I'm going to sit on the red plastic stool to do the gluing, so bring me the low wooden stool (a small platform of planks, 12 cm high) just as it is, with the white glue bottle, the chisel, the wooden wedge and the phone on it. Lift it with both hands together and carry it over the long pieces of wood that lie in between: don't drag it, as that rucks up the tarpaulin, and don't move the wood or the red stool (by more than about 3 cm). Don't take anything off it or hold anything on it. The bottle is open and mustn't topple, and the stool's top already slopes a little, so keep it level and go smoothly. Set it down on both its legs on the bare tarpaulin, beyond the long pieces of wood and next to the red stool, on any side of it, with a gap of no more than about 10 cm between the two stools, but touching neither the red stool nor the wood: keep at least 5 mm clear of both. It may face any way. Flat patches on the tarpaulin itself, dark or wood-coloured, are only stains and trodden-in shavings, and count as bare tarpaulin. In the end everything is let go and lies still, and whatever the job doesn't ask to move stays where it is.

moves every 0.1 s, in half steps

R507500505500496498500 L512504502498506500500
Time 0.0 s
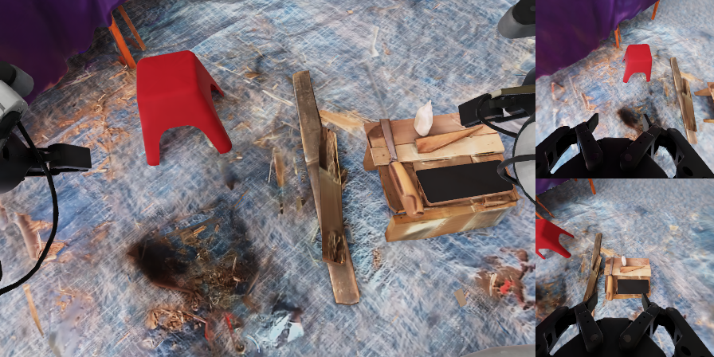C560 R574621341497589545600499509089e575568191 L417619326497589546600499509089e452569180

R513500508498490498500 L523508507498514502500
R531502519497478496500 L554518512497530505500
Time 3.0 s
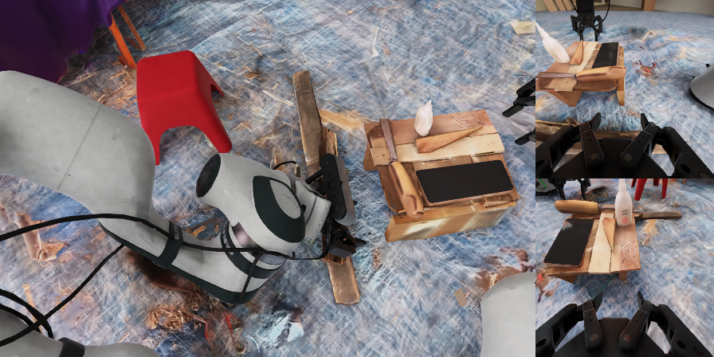C560 R620691384443582497495501600074e636584279 L535688330571570506509500400082e411575301

R509520509501492504500 L533522515498502488500
R511510506500494502500 L521510515501500492500
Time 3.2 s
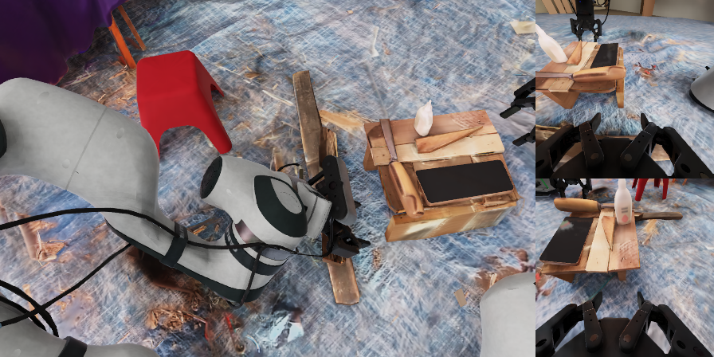C560 R620692385442581496494501600074e636586280 L537690330573568505508498400082e410580304

R513504504500494500500 L514504512
R512502502500494498500 L510502511
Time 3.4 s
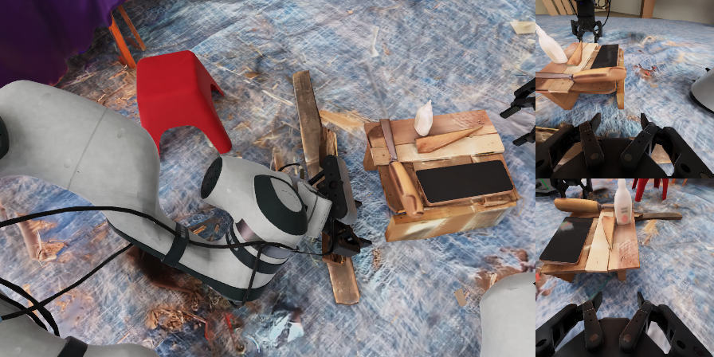C560 R620692385442581496494501600074e636587280 L537690331574567505508498400082e409582305

R512502502502494498500 L507504509
R510504502 L505504509
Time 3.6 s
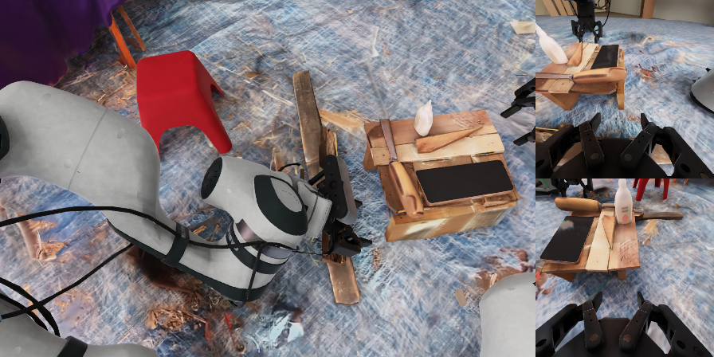C560 R621692385442582496493500600074e636587281 L537690331574567505508498400082e409582305

R508504501 L505504509
R506504501 L505504505
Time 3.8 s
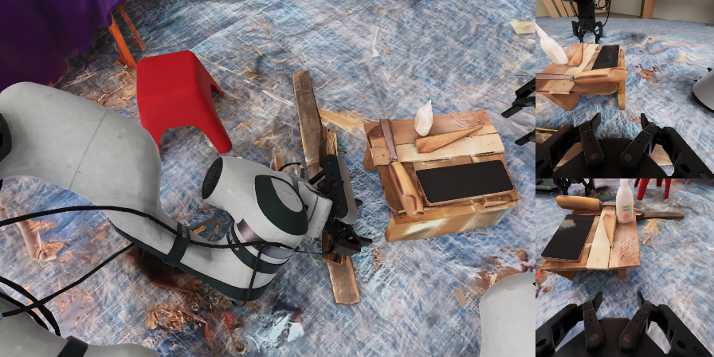C560 R621692385443582495492500600074e636587281 L538690331574567506508499400082e409583305

R502504502 L505502503
hold
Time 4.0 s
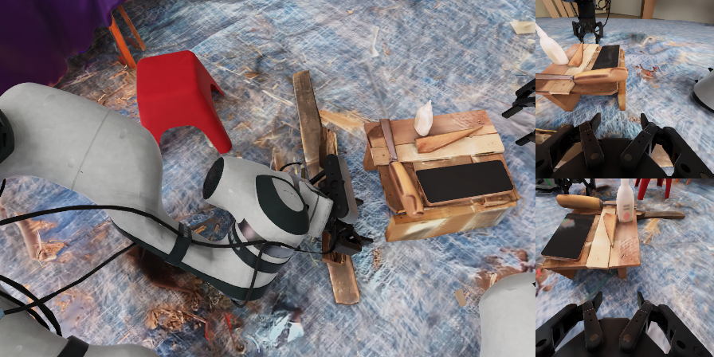C560 R621693385443582495492500600074e637587281 L538690332574567506508499400082e409584306

hold
hold
